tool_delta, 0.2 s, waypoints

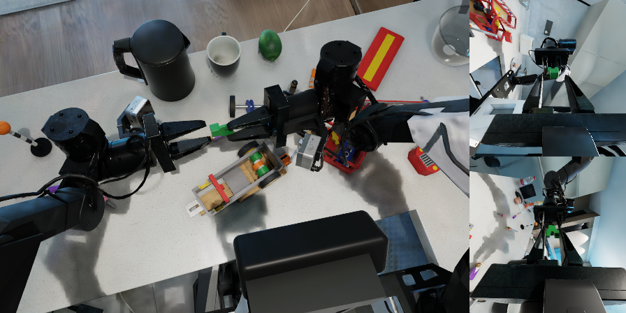R 0 477 177, -96 -2 -29, -7 -95 29, 23. L -51 481 171, 96 2 29, -7 -96 28, 38. Camera 816, 0 96 27, 100 0 0

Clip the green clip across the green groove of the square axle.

R500500500500500500477 L501500509500500500499
